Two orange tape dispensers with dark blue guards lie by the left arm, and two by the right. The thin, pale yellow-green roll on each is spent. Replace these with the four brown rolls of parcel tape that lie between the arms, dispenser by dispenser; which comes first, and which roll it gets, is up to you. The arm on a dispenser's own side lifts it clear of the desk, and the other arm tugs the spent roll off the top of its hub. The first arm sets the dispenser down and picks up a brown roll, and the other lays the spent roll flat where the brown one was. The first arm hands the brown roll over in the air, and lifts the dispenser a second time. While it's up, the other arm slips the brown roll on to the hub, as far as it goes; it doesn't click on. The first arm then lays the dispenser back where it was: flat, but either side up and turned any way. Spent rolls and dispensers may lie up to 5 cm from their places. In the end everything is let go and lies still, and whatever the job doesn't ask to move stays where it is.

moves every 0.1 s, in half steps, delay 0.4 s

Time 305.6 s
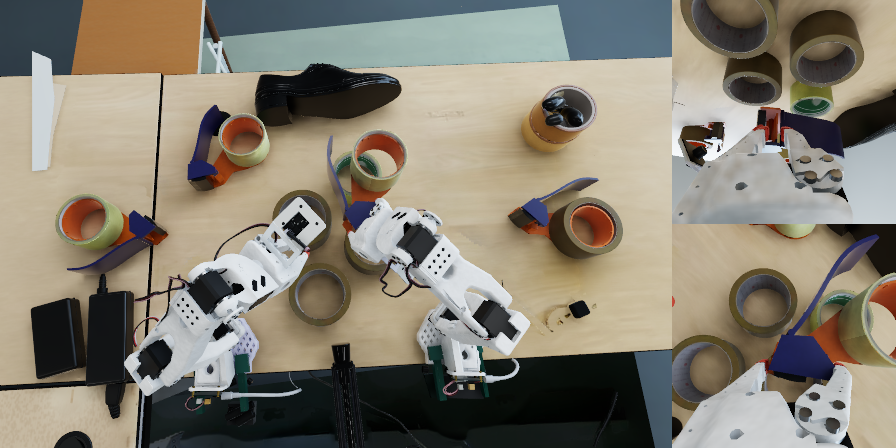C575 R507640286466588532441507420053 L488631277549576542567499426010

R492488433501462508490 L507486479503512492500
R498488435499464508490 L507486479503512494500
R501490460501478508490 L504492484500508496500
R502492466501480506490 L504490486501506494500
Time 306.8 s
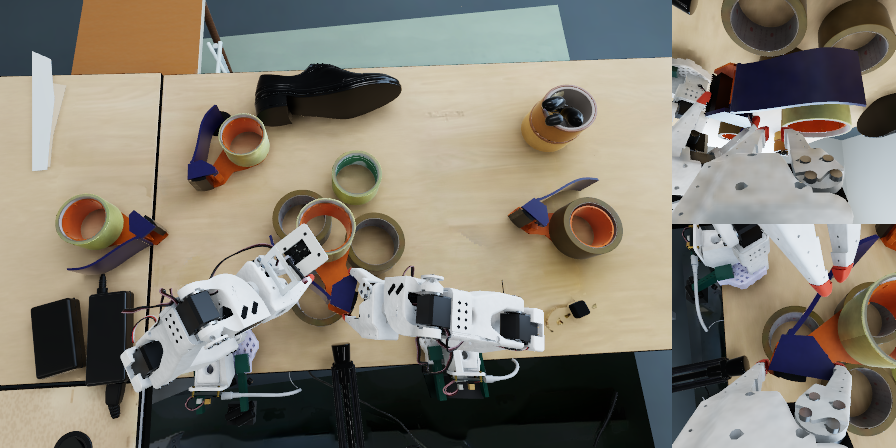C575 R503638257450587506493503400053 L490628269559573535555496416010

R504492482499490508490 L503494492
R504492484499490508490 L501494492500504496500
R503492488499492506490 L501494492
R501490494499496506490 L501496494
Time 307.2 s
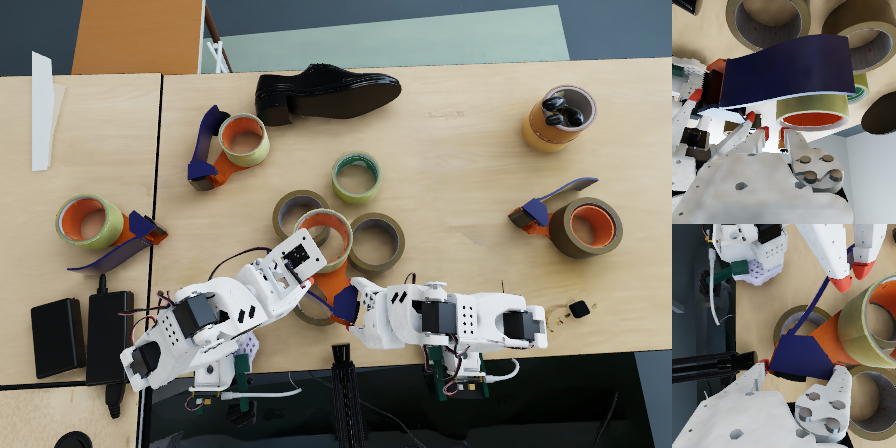C575 R504638254449586503499502400053 L490627268561572534553496415010

R500490498499498506490 L502498496
R500490500501498506490 L502498496
R500492498 L502498496
R500490498
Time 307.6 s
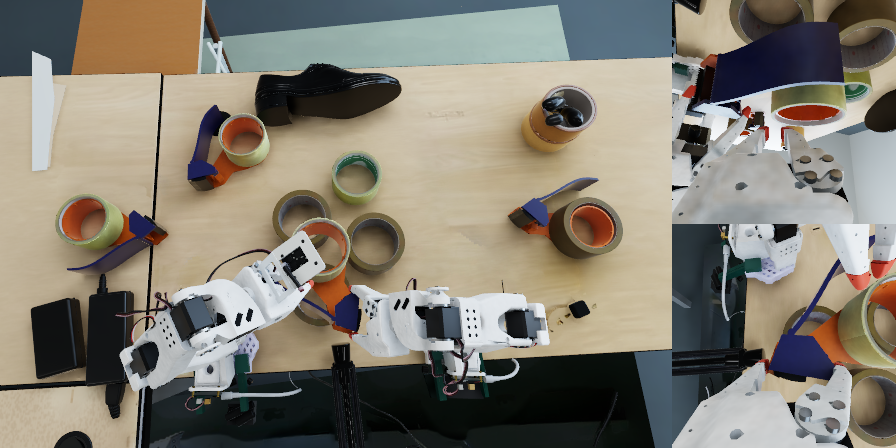C575 R504638252449586499505502400053 L490627267562571534552496414010

R500492500
R500494500
hold
hold
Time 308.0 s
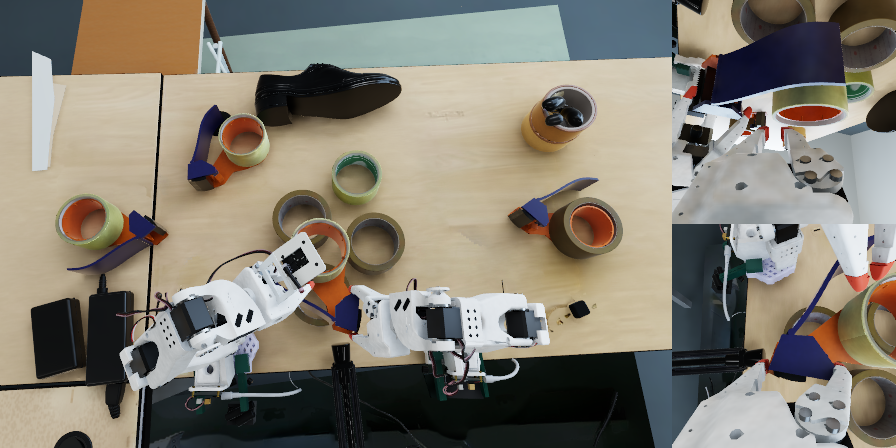C575 R504638251448586499505502400053 L491627267562571533551495414010

hold
hold
L525506509497502510500
L544512517494504515500
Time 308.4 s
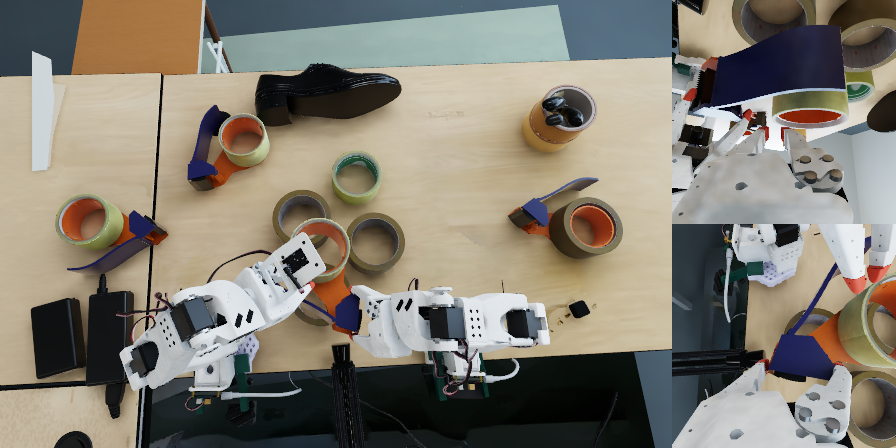C575 R504637251447585499505502400053 L491626267562571533551495414010

L546514520494504517500
L533504514497504510500
L521512507499504506500
L516516504
L508520501
L500524500
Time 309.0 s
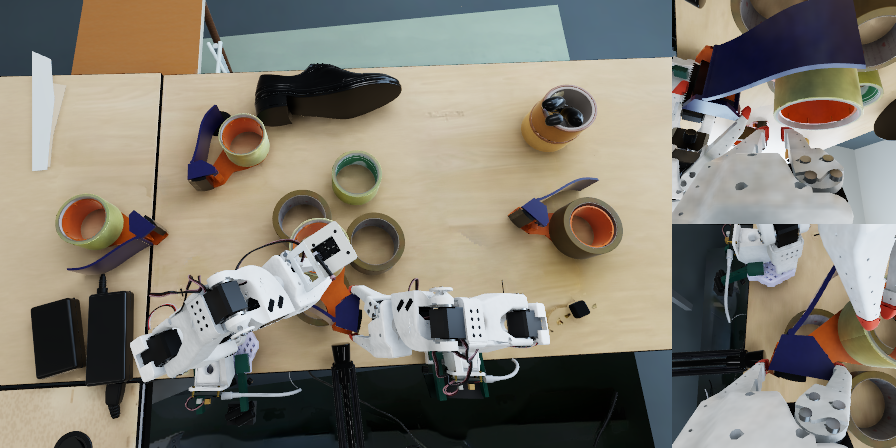C575 R504637251447585499506502400053 L498628270557577529550496414010

L496522498500500504500
L496514498
L498516500
L498516500
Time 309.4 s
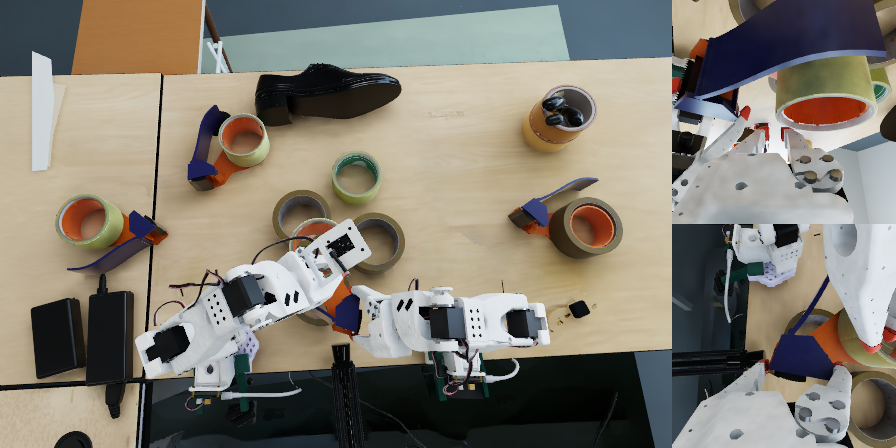C575 R504637251447585499506502400053 L500630270556578528549496413010

L498514498
L498510500
L500512500
L500510500
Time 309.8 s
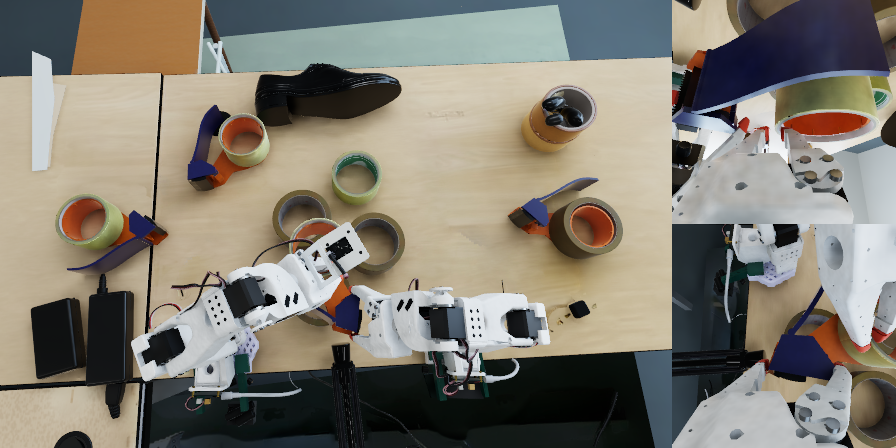C575 R504637251447585499506502400053 L500634270556578528549496413010

L498510500
L498508500
L498508500
L498508498
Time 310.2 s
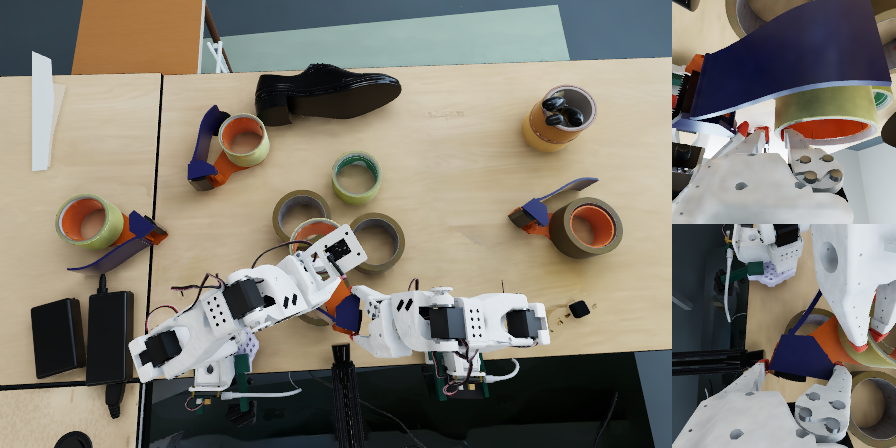C575 R504637251447585499506502400053 L500634270557577529549496413010

L498508500
L498506500
L500506500
L500504500
L500504500
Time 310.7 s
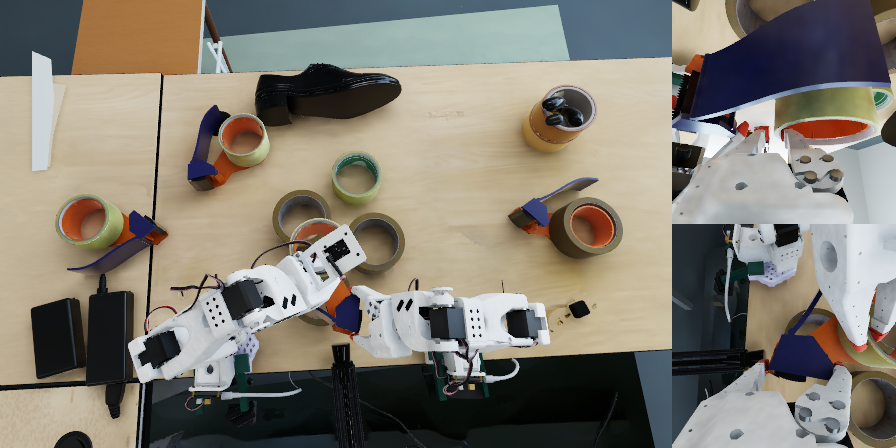C575 R504637251447585499506502400053 L500634270558576529549496413010

hold
L498502504500498502489
L497502510500496502489
L499500506
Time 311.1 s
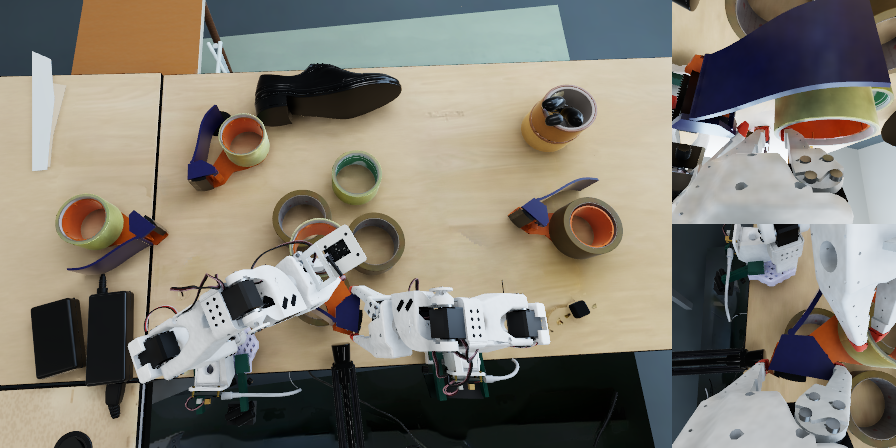C575 R504637251447585499506502400053 L500634270558576529549496413010

hold
hold
hold
hold
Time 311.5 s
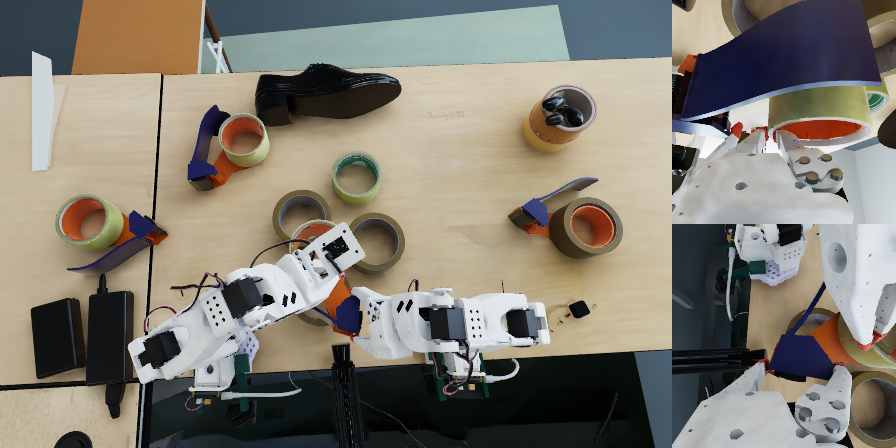C575 R505638251447585498507502400053 L499634271557577530550496414004

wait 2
R502512500497504492490 L504488502505502495497
R506524499496506483490 L506476503509504489497
R508526499496506481490 L507472505512504487497
R508526499496506479490 L506474503512506487497
R508524499496506481490 L504470502512504485497
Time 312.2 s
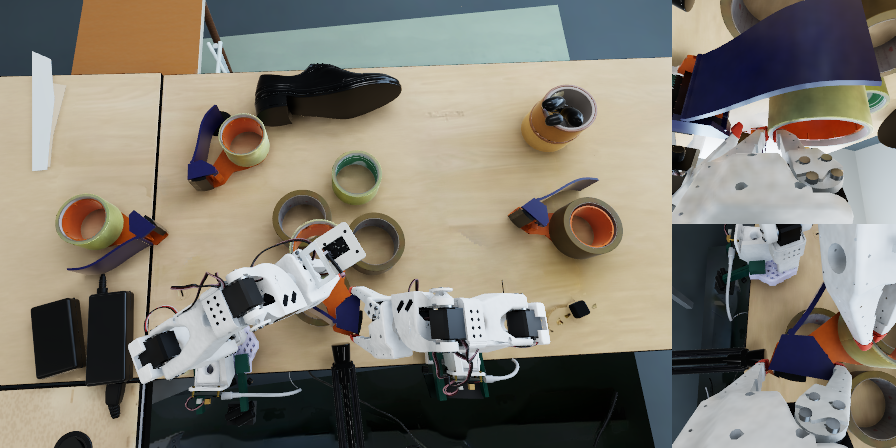C575 R505638251447585499506502400053 L500634271556577529550497413003

R508524499498504482490 L506468503512504483497
R508524499498502480490 L506468503508500481497
R510526497498502480490 L506466501507496479497
R510526497498502480490 L508456503505494476497
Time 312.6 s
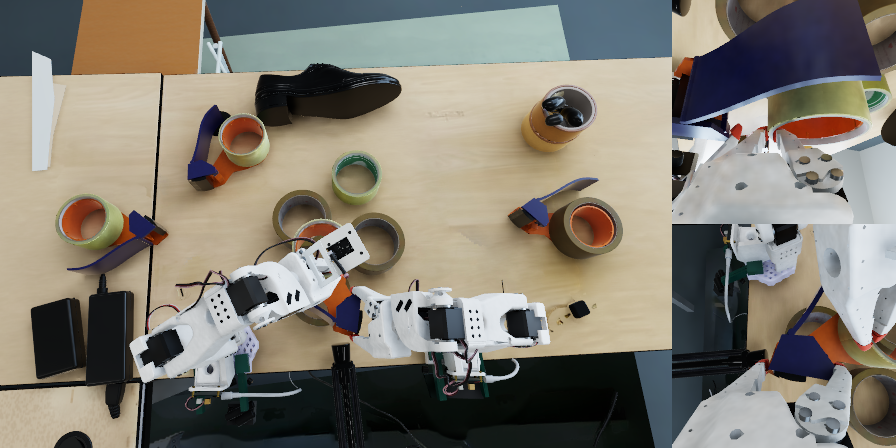C575 R504638251448585499503500400053 L500635271556578529547499412003

R512528497499500478490 L508450503503492476497
R510526499500500480490 L506450501505494476497
R510526499500500480490 L506446501507496477497
R510526499500500480490 L506442501507496475497
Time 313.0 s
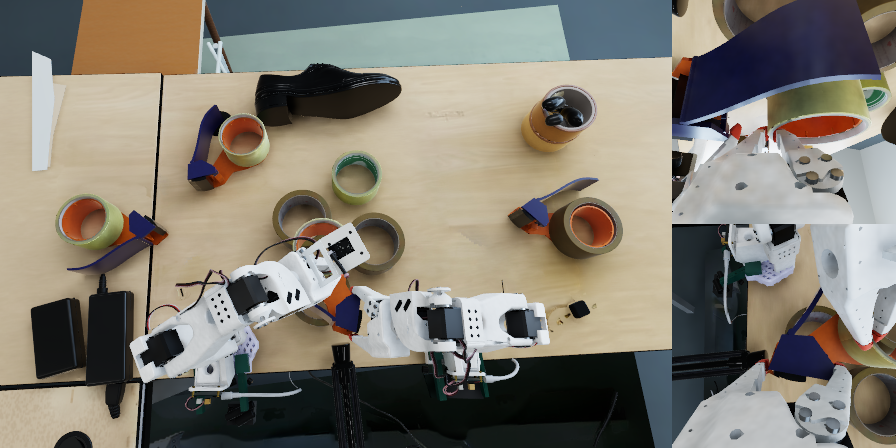C575 R504638251448586499501499400053 L500635272555578529547500412003

R510528497500500480490 L506438501507496473497
R510526499500500480490 L506434499510496471497
R510524499500500482490 L506434499512498469497
R510524499500500482490 L504434500514498469497
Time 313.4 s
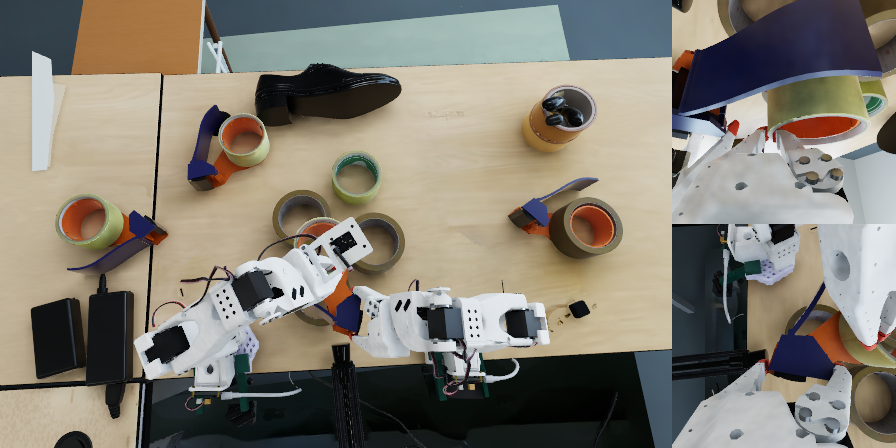C575 R504638251448586499501499400053 L500635272552581528551497414003

R510524499500498482490 L504436500514498469498
R508524497500498482490 L504440498514498467498
R508524497500500482490 L504444498514500469497
L500482500503498490498
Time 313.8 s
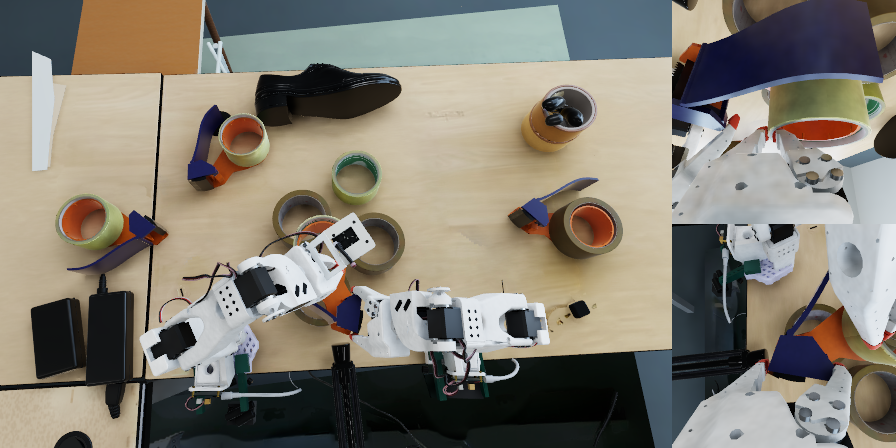C575 R505638251449586499500499400053 L500633272550583527553496415003

L500484500503498490498
L498482498503498490498
L498488500503498492498
L498490500
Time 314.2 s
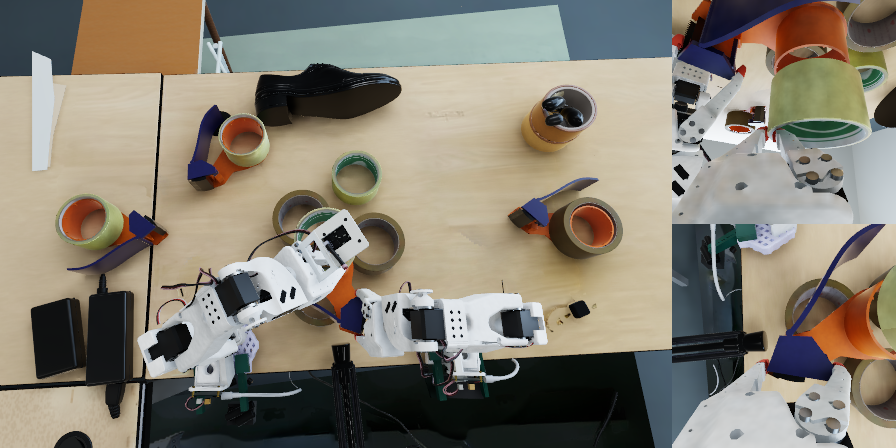C575 R507645251463593499501499400052 L501625272561573532552495415003

hold
hold
hold
R489500521502514498490 L493480511511498491498
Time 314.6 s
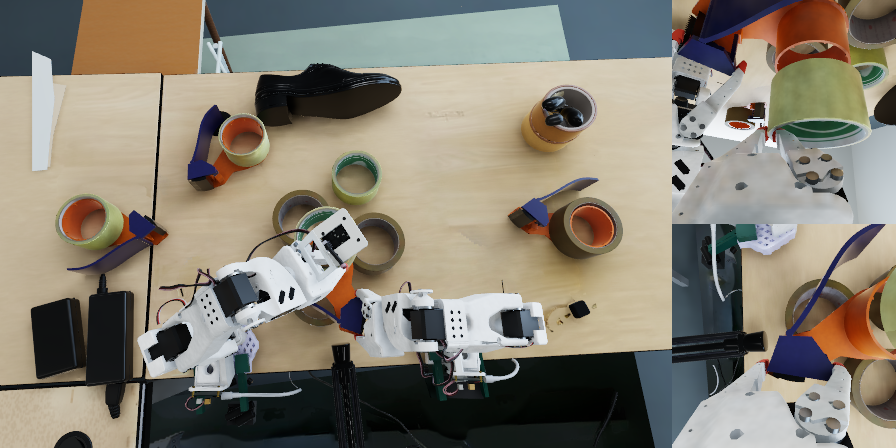C575 R507644251463593499501499400052 L501624272563571533552494415003

R479500542503526494490 L483460522522494483498
R477502556501536494490 L479460524522492485498
R477502558500538496490 L475470525517490490498
R480500562500540500490 L475488523512490497498
R486500563500540500490 L476498519506488503498
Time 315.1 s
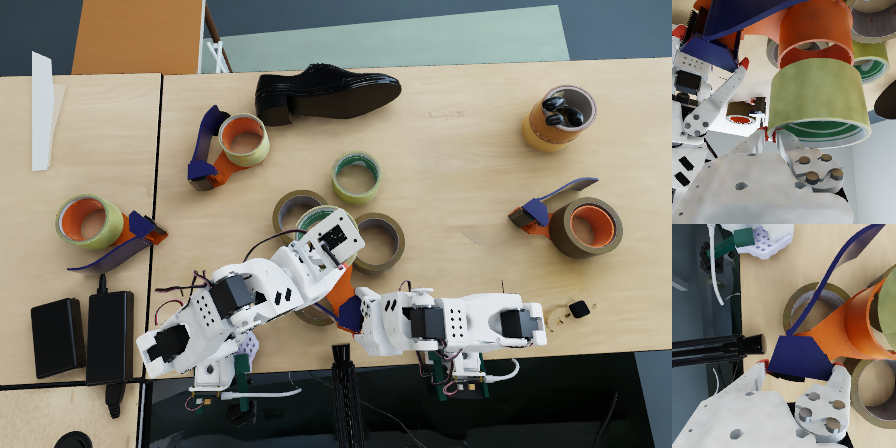C575 R505644254463593502493500400052 L501621273567564537552496415003

R492500566500540500490 L479508520501488506498
R494502564498540500490 L479512520501488506498
R500502564498540500490 L480514518499488506498
R504502565500540500490 L482512518500488504498
